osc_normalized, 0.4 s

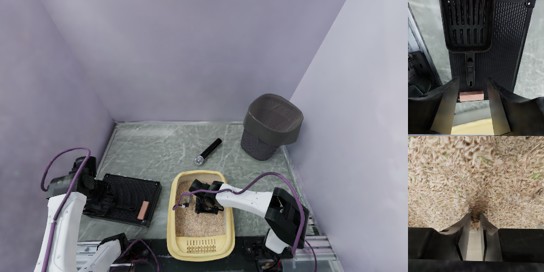R 161 -65 27, 1 15 -99, 100 -7 0, 17. L 173 379 186, 16 38 -91, 98 -17 10, 45. Camera -50 -2 858, 63 -4 -78, -3 -100 3

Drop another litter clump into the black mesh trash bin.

[0.010, 0.044, 0.146, 0.107, -0.075, -0.003, 1.00, 0.000, 0.000, 0.000, 0.000, 0.000, 0.000, -0.04]
